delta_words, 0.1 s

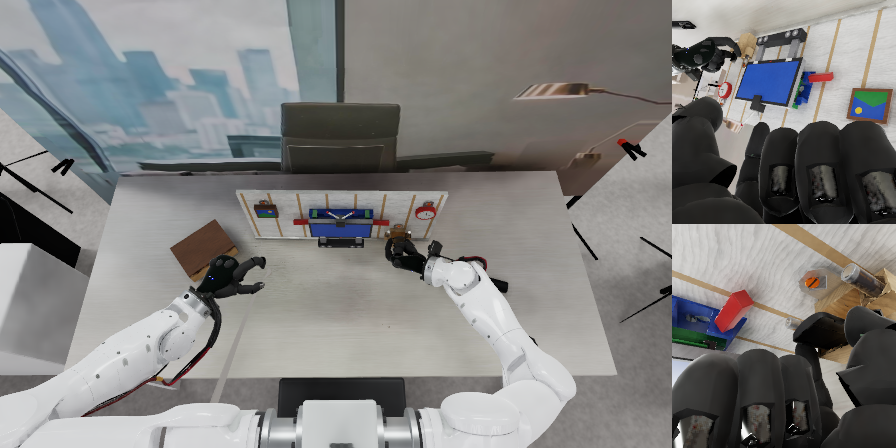R 173 1132 512, 0 47 88, 100 3 -1, 31, tips -21 -127 194, -12 -167 195, -19 -118 105, -9 -115 98, 5 -116 88. L -204 954 342, 85 52 6, 3 -15 99, 32, tips -23 135 201, -15 170 194, -13 122 113, 1 121 103, 13 122 91. Camera 1233, -1 89 45, 100 2 0

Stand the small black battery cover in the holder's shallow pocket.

R right 0 tipaway 0 open 2t500500500i500500500m500500500 L tipaway 0 open 1t501500500i500500500r500500500l500500500
